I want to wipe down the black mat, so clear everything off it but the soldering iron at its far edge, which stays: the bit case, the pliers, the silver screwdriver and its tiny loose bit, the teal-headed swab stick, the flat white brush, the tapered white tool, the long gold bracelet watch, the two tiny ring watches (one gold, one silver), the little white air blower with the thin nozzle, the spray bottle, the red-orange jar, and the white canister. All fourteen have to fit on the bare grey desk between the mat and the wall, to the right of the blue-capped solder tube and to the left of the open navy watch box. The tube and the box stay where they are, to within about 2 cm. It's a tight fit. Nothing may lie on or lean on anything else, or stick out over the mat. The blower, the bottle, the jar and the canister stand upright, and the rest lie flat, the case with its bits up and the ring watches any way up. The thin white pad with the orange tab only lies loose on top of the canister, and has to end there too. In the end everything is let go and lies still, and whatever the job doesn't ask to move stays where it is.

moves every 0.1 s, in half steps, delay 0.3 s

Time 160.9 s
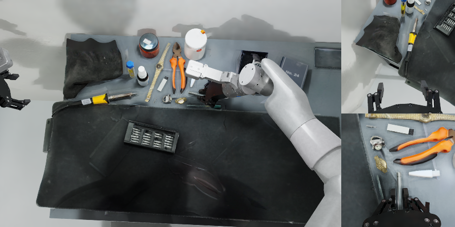C574 R525803348451586513525500597011e595720274 L407756337551582527547500412070e374699241

hold
R500502498500500500506
R500500498500500500506
R500492500
R500486502
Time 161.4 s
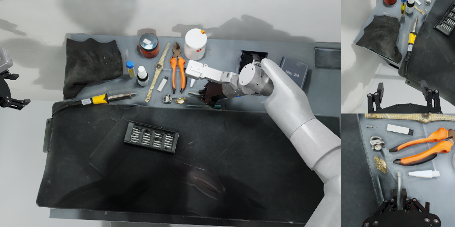C574 R525803348451586513525500597009e595720274 L407756337551582527547500412070e374699241

R503472503
R503462503
R501448506
R499442504
R499460506
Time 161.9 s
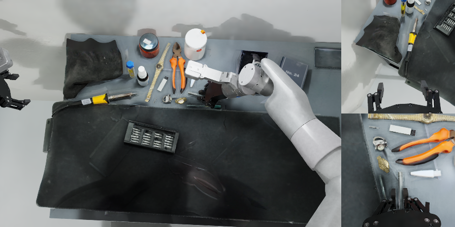C574 R525801347452587512525500597013e595719274 L407756337551582527547500412070e374699241

R501482506
R502494501
R502496501
R500496502
R500496502
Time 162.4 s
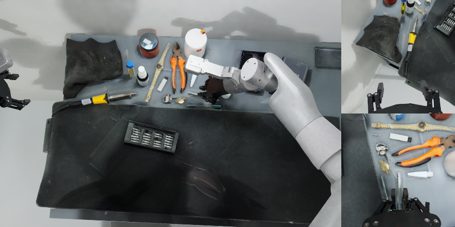C574 R525793348451587512525500597013e597716273 L407756337551582527547500412070e374699241

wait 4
R482500484498500500500
R463500466
R454500453496498501500
R455502451
R454502453496498501518
R453502451496496501518
R452502454496496501532
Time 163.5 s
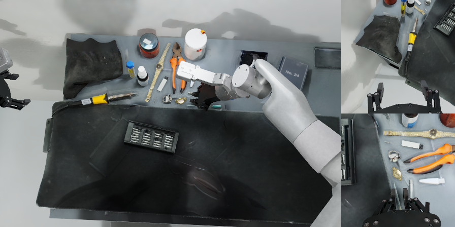C574 R518792341451586511525502597013e598716273 L407756337551582527547500412070e374699241

R449502450496498501523
R449502450496498501528
R449504449496496501518
R468504469498498500510
R471502472496498501506
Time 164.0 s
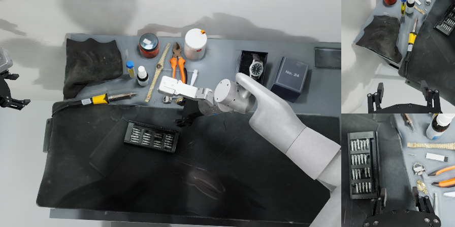C574 R507791330451587508524505597052e597719272 L407756337551582527547500412070e374699241

R471502472
R466502469
R479502480
R481502482498498500500
R482502484
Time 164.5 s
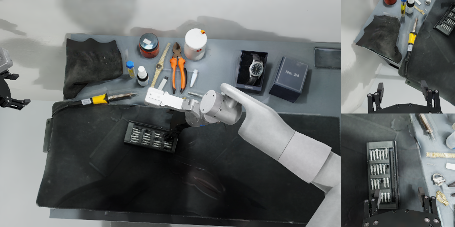C574 R499791322450587506523507597069e596721273 L407756337551582527547500412070e374699241

R481502482
R484502485
R486502485498498500500
R486502485
R487502487
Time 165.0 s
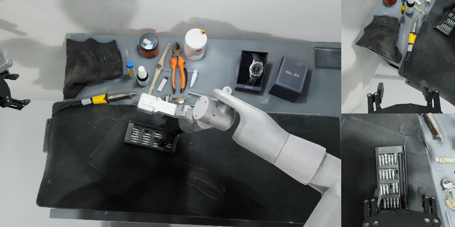C574 R495791319450587505522507597069e594723273 L407756337551582527547500412070e374699241

R487502489
R492502492
R495502495e499490504
R498502499e499490504
hold
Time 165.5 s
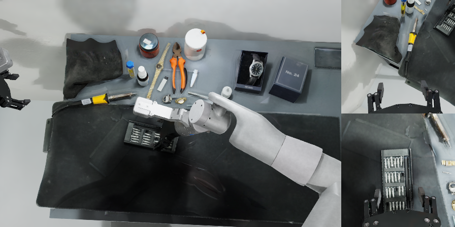C574 R492792316450586504522508597069e593724273 L407756337551582527547500412070e374699241

hold
hold
hold
hold
R490514500
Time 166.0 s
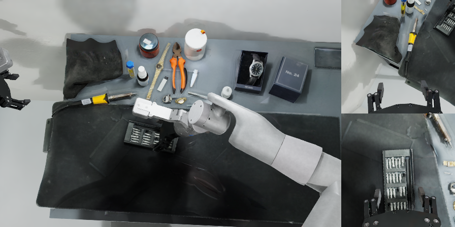C574 R492792316450586504522508597069e593723274 L407756337551582527547500412070e374699241

R482528502
R482532500
R485530499
R488522501
R492518500
R495510495
